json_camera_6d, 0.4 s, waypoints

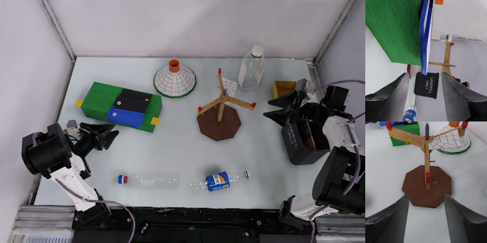R 294 -46 922, -89 -31 32, 43 -78 45, 51. L -262 25 1022, 50 -68 54, 2 -62 -79, 41. Camera 983, -1 -51 -86
{"right": {"position": [0.294, -0.046, 0.922], "rotation": [-0.104, -0.544, -0.833, 0.435, -0.778, 0.454], "gripper": 0.051}, "left": {"position": [-0.262, 0.025, 1.022], "rotation": [-0.868, -0.403, 0.289, 0.024, -0.616, -0.788], "gripper": 0.041}}

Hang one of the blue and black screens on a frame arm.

{"right": {"position": [0.264, -0.065, 0.938], "rotation": [-0.110, -0.537, -0.836, 0.435, -0.783, 0.445], "gripper": 0.052}, "left": {"position": [-0.248, -0.001, 1.039], "rotation": [-0.880, -0.387, 0.277, 0.024, -0.619, -0.785], "gripper": 0.040}}
